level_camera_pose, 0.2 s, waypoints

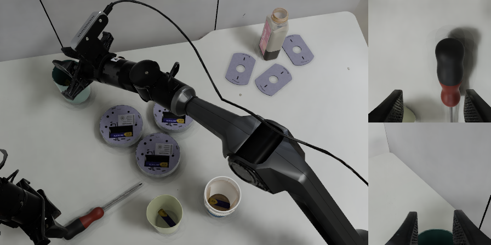R -256 756 473, -85 31 42, 44 1 90, 26. L -259 857 142, 45 88 -17, -47 39 79, 45. Camera 941, 0 92 39, 100 0 0
R436689368415531542544501590026 L435714286545588483453539579045

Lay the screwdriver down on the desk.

done
